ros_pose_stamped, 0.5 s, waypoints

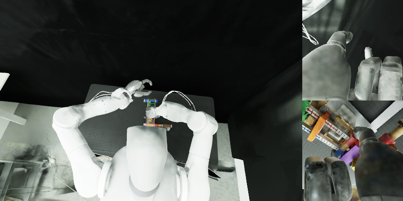R 441 2 130, 26 1 -97, -2 -100 -1, 50, tips -48 -67 200, -45 -128 199, -21 -77 97, -3 -80 91, 17 -87 79. L 545 24 387, 16 -86 -48, 97 5 23, 40, tips -46 77 197, -44 124 196, -20 80 100, 0 82 91, 19 85 84. Camera 52 -12 1242, 43 2 -90, 10 -99 2
right_pose: {position: {x: 0.4406, y: 0.0017, z: 0.1301}, orientation: {x: -0.992, y: 0.010, z: -0.129, w: 0.004}}
right_gripper: {position: 0.0501}
right_thumb: {thumb_x: -0.0477, thumb_y: -0.0670, thumb_z: 0.1998}
right_index: {index_x: -0.0450, index_y: -0.1277, index_z: 0.1989}
right_middle: {middle_x: -0.0213, middle_y: -0.0767, middle_z: 0.0972}
right_ring: {ring_x: -0.0029, ring_y: -0.0801, ring_z: 0.0914}
right_little: {little_x: 0.0171, little_y: -0.0867, little_z: 0.0793}
left_pose: {position: {x: 0.5451, y: 0.0235, z: 0.3868}, orientation: {x: 0.633, y: 0.583, z: -0.269, w: 0.433}}
left_gripper: {position: 0.0396}
left_thumb: {thumb_x: -0.0464, thumb_y: 0.0766, thumb_z: 0.1966}
left_index: {index_x: -0.0442, index_y: 0.1235, index_z: 0.1965}
left_middle: {middle_x: -0.0203, middle_y: 0.0796, middle_z: 0.1004}
left_ring: {ring_x: -0.0001, ring_y: 0.0819, ring_z: 0.0915}
left_little: {little_x: 0.0190, little_y: 0.0853, little_z: 0.0840}

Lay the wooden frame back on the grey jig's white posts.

right_pose: {position: {x: 0.4404, y: 0.0022, z: 0.1285}, orientation: {x: -0.991, y: 0.010, z: -0.130, w: 0.006}}
right_gripper: {position: 0.0051}
right_thumb: {thumb_x: -0.0478, thumb_y: -0.0669, thumb_z: 0.1998}
right_index: {index_x: -0.0453, index_y: -0.1284, index_z: 0.1990}
right_middle: {middle_x: -0.0214, middle_y: -0.0768, middle_z: 0.0970}
left_pose: {position: {x: 0.5412, y: 0.0425, z: 0.3955}, orientation: {x: 0.634, y: 0.582, z: -0.269, w: 0.432}}
left_thumb: {thumb_x: -0.0462, thumb_y: 0.0771, thumb_z: 0.1964}
left_index: {index_x: -0.0440, index_y: 0.1228, index_z: 0.1963}
left_ring: {ring_x: 0.0000, ring_y: 0.0819, ring_z: 0.0916}
left_little: {little_x: 0.0189, little_y: 0.0854, little_z: 0.0839}
